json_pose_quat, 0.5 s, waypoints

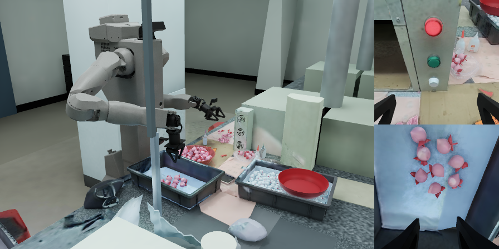R 459 -231 169, 6 6 -100, -8 100 5, 41. L 375 391 197, 93 -2 -36, -2 -100 1, 89. Camera 1346 -1466 909, -52 78 -34, 83 55 0
{"right": {"position": [0.459, -0.231, 0.169], "rotation": [0.030, -0.040, 0.998, 0.026], "gripper": 0.041}, "left": {"position": [0.375, 0.391, 0.197], "rotation": [0.011, 0.823, -0.004, 0.567], "gripper": 0.089}}

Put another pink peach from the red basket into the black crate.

{"right": {"position": [0.378, -0.267, 0.067], "rotation": [0.032, -0.168, 0.985, 0.023], "gripper": 0.042}}
